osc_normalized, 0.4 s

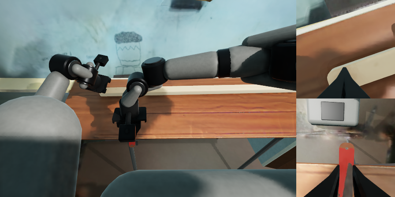R 326 119 43, -25 -1 -97, -3 100 0, 19. L 544 253 65, 57 -14 -81, -30 -95 -5, 0. Base. Camera 63 62 486, 70 0 -71, 0 -100 -1

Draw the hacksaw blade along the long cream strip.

[-0.005, 0.160, -0.007, -0.009, 0.011, 0.049, 1.00, 0.000, 0.000, 0.000, 0.000, 0.000, 0.000, 1.00, 0.000, 0.000, 0.000]
